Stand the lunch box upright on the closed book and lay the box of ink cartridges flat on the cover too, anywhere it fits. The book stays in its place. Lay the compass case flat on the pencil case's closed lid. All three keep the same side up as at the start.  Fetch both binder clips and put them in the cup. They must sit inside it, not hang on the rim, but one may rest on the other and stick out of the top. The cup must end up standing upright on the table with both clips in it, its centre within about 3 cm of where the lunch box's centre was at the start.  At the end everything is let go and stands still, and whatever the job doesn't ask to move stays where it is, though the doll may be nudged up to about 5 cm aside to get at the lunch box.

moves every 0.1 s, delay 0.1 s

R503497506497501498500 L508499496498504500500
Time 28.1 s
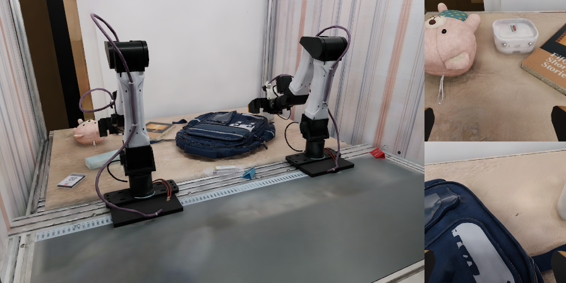C521 R547592585451541577587516547093 L408595524457541580589505546093

R506495511494503496500 L516499492495507499500
R512487526488505491500 L533497482490516499495
R519476539485508488500 L547494474485523500495
R527471548480511484500 L562497468480531501493
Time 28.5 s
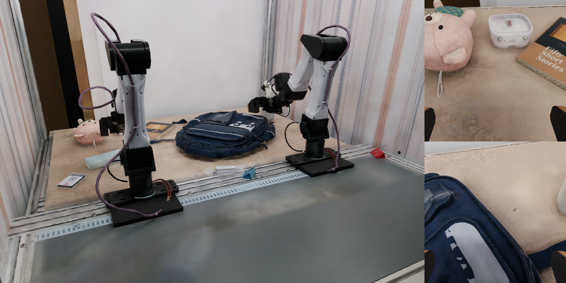C521 R548589592455550574589516543093 L413591521463545581592507538089

R532480545472512481500 L572505463475536501495
R536495540464512479500 L575513458471538501493
R539505533459513479500 L575513455470539502495
R539512527458512480500 L573506456471540504493
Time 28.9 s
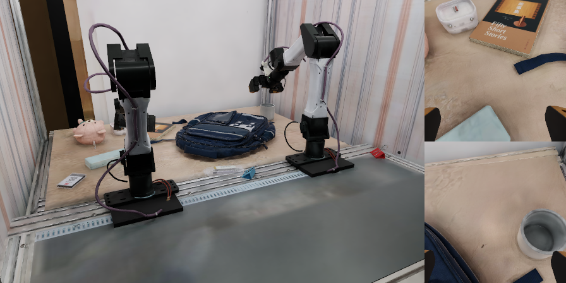C521 R554575615473569567595509529093 L434590511489561579599513503081

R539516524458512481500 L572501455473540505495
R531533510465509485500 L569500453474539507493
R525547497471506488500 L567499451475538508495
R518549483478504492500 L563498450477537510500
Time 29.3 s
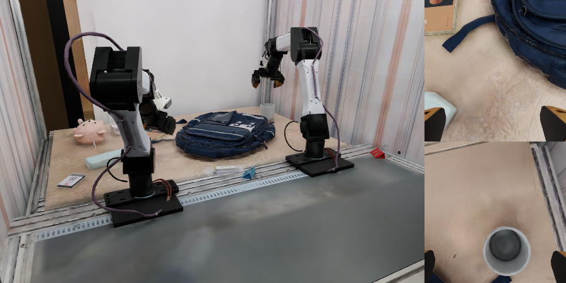C521 R561580628489588547598503518093 L457589501515578561591514460072

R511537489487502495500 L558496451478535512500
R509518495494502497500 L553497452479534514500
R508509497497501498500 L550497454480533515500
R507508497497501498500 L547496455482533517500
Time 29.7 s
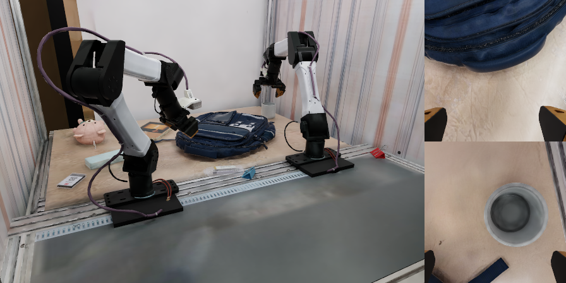C521 R562587626492592539599501517093 L480588489528589536565510425072

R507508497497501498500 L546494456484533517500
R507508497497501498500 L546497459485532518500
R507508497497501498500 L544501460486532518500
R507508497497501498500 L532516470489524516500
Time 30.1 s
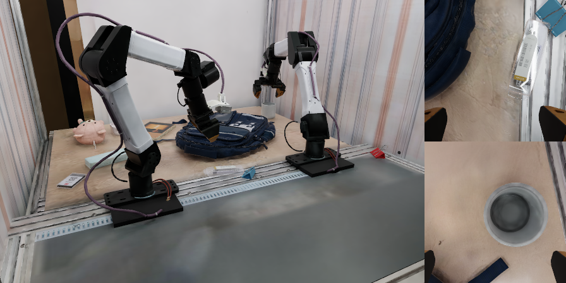C521 R562587626493592539599501517093 L500587478524596513532504405072

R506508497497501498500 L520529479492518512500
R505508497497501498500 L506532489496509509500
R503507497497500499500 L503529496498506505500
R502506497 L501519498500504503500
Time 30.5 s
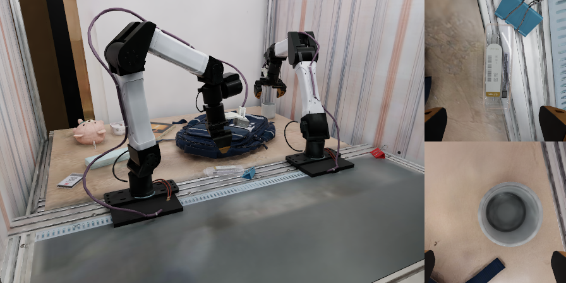C521 R564588626494592538599500516093 L506596473515599503519500402072

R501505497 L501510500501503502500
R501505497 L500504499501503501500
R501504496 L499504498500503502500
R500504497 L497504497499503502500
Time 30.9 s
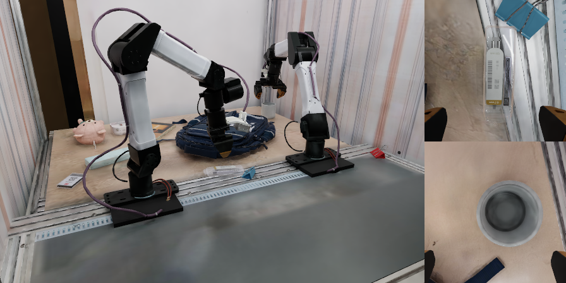C521 R564589626494593538599500516093 L507597474516599504519500402072

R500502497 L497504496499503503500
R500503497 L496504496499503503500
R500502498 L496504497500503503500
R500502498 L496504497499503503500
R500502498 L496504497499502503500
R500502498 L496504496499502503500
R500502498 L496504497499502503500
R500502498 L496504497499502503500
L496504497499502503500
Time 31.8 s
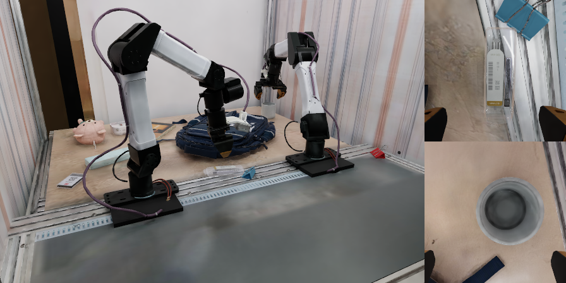C521 R564589625495593537599500516093 L507597474516599504519501402072

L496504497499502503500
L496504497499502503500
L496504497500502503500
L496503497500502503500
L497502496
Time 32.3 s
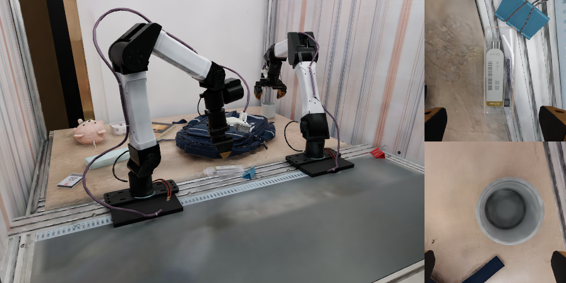C521 R564589625495593537599500516093 L507598474516599503518501402072

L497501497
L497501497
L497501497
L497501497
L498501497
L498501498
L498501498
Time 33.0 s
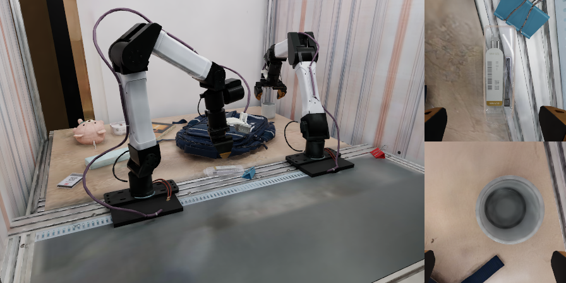C521 R564589625495593536599500516093 L507598474515599504517501401072

L498501498
L498501498
R502500506 L500508496
R504500512 L501514494
R507502522 L503522495499499500500
R509499532 L506526499
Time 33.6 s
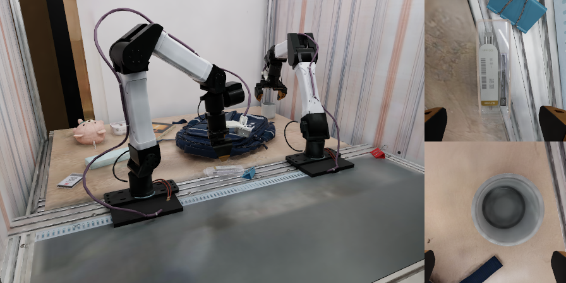C521 R566592627495594534599499515093 L506602471512599502515500401072

R506501527 L509526503501497498500
R502504518 L511525505502497497500
R497502507 L512521506502497496500
R495497507 L512518506502497496500
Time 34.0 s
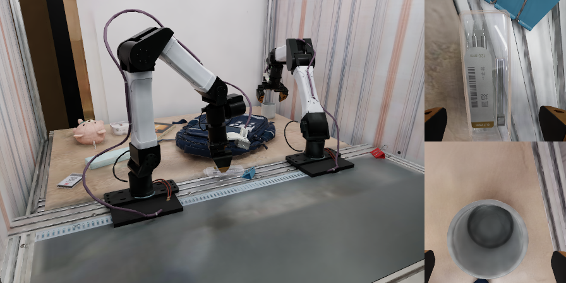C521 R568595632496594534599499515093 L506611471511599501514499401072

R495494507503499501500 L510510505502497497500
R495494507503499501500 L509504504502497497500
R495494507503499501500 L507500503501497497500
R495494507503499501500 L504500503501496498500
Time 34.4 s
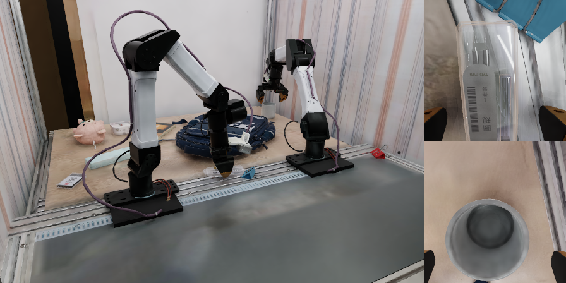C521 R568595632496594534599498515093 L508613472513599502514500401072

R495494507503499501500 L503500502500496499500
R495494507503499501500 L502500502500496499500
R495493506503499501500 L502500501500497499500
R496495504 L502500501500497499500
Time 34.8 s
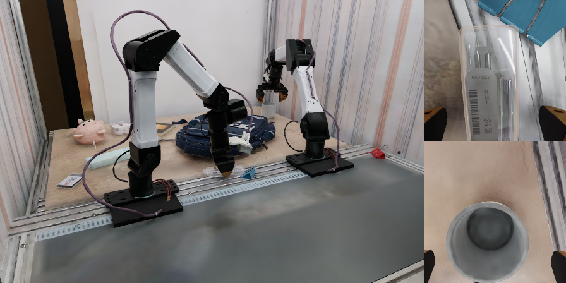C521 R568595633496594535599498515093 L508613472513599502514500401072

R497497503 L502500501500497499500
R497498502 L502500501500497499500
R497498502 L502500501500497499500
R497498502 L502500501500497499500
R498498502
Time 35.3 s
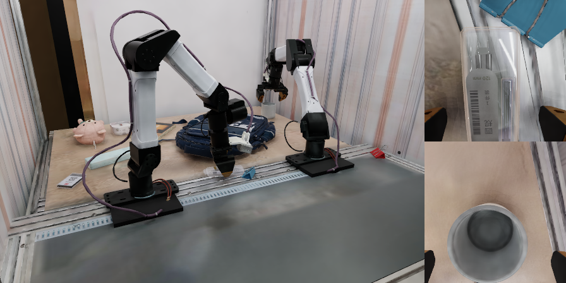C521 R568594634496594535599498515093 L508613472514599503516500401072

R497498502
R498498502
R497498502
R498498502
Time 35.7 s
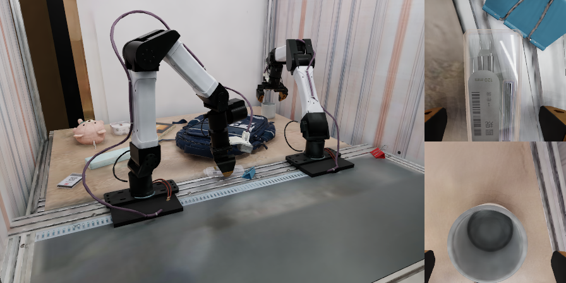C521 R568594634496594535599498515093 L509613473514599503517500401072

R497498502
R497498502
R497498502
R498498502
R498498502
R498498502
R498498502
R498498502
R497503503
R496508504
R496516505
R496523505
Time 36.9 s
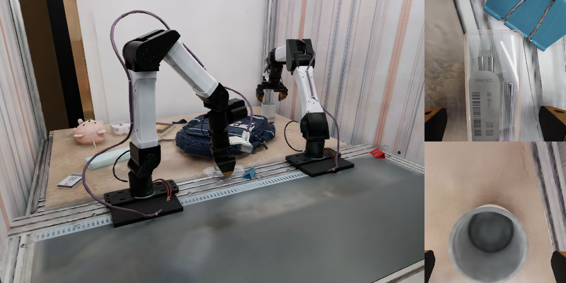C521 R568594635496593536599499515093 L509613473514599503517500402072

R496530504
R496533503
R496530503
R496526504
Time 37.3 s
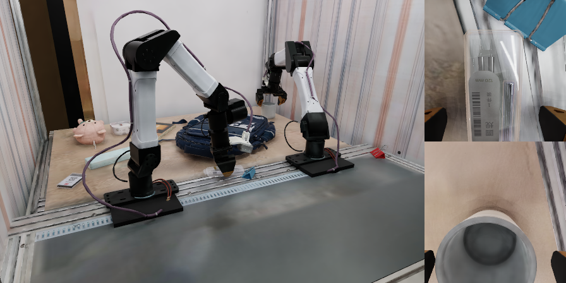C521 R568602635496593535599499515093 L509613473514599503517500402072

R496517503
R496512502
R496509499500500501470 L500500500500500500460
R497508498500500501470 L500500500500500500460
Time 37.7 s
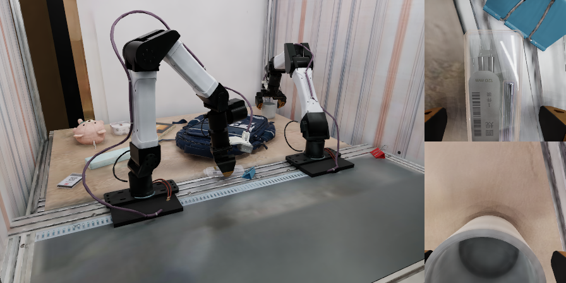C521 R567604637495593537599499515086 L509613473514599503517500402062

R497509497499500500484 L500500500500500500477
R498509497499501500490 L500500500500500500489
R498509497499501500490 L499500500500500500489
R498509497499501500490 L500500500500500500489
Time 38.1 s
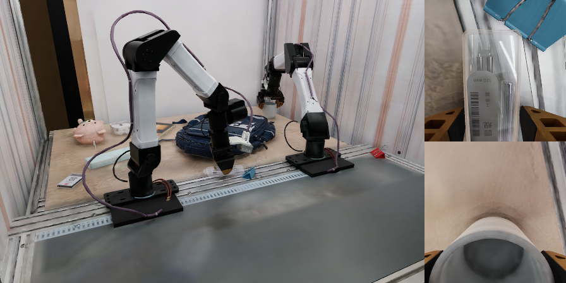C521 R567604637495593537599499515074 L509613473514599503517501402041

R498500495 L498492499
R498492494 L497484498
R499472489 L493463496
R499451485 L491442495
R499426477499500500490 L474432501501497499490
R499403472501499500490 L456435507501494500490
R495402454504495501490 L429459512499491503490
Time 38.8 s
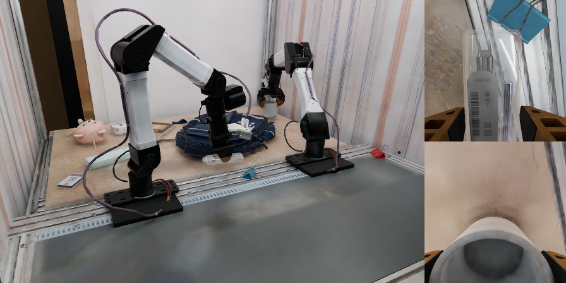C521 R567598633496595531599499516074 L505598474517598506521503402041

R492411434504492501490 L417477514497491505490
R488437414502487501490 L414488515497492504490
R484462410501485501490 L415494511496495504490
R483480412501484501490 L420494510496497502490
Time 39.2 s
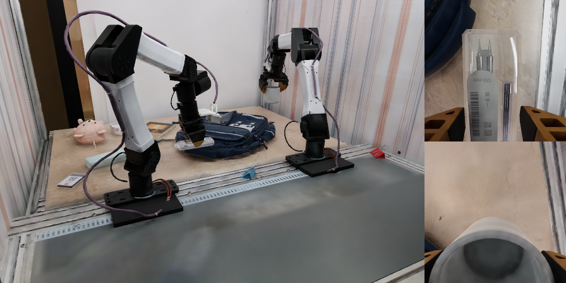C521 R565579610492595531597500525074 L477593484511599509541504409041

R482483420504483501490 L425493510496498500490
R482479426507483502490 L428493511497499498490
R482476428509484503490 L431492513498500497490
R483478427509484503490 L433490518499500496490
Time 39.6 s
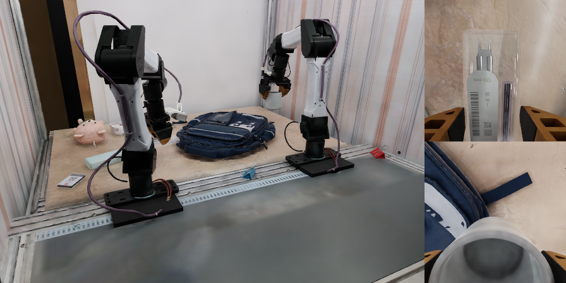C521 R560579582488596526591501540074 L449594489507599507555502417041

R484482425508484503490 L434488523501500496490
R484486423506484502490 L434488524502499496490
R486489420504485502490 L434488524502498495490
R489493416502486501490 L445500522503499495490
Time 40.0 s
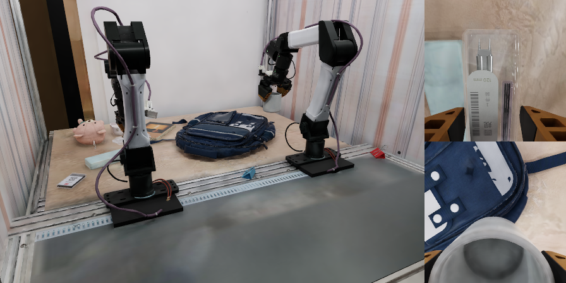C521 R554575557480594529582499558074 L424593497507599508564501423041

R493496414500488500490 L456512520503500496490
R496498414499491499490 L478519514503503496490
R500500416499493499490 L489518515504504497490
R503502419499496498490 L495506514506504498490
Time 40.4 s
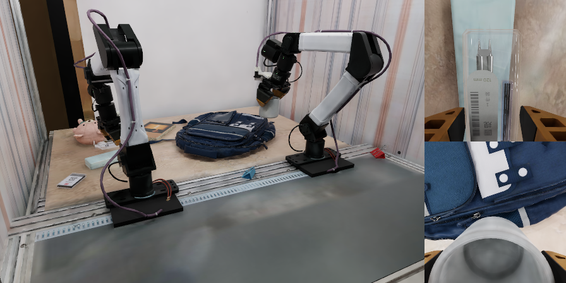C521 R546573528471593524565501576074 L412601500509599505566498425041

R506504423500499498490 L499500510506503498490
R507516439501504498490 L502497506504503498490
R506527457503509499490 L503496504503502497490
R505537485504515500490 L504496502503502497490
